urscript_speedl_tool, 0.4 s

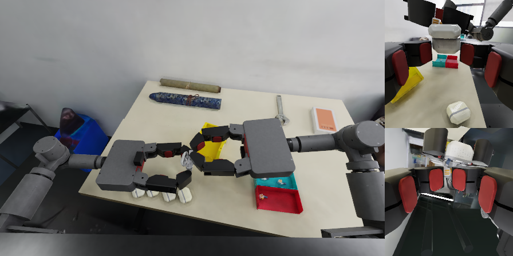R -12 482 334, -99 14 1, 1 14 -99, 3. L -11 538 314, 100 0 -7, -7 0 -100, 35. Base. Camera 1439, -1 74 67, 100 1 0

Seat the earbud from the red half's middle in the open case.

speedl(in_tool([0.012, -0.006, 0.010, 0.00, -0.01, 0.01]), a=5) # right
rq_move(255) # right
speedl(in_tool([-0.003, -0.003, -0.001, 0.01, -0.01, 0.00]), a=5) # left
rq_move(195) # left
set_base([0.000, 0.000, 0.000])
